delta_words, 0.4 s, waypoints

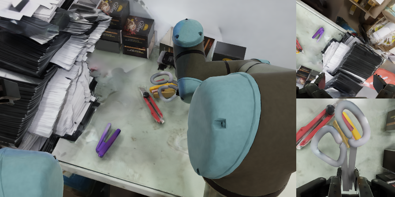R 129 805 648, 10 97 24, 37 -26 89, 23. L -292 453 327, -11 86 50, -96 3 -27, 88. Camera 893, 0 80 60, 100 0 0

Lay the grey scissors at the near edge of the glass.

R left 25 down 13 near 41 tipnear 4 ccw 27 tipright 6 close 23 L open 1
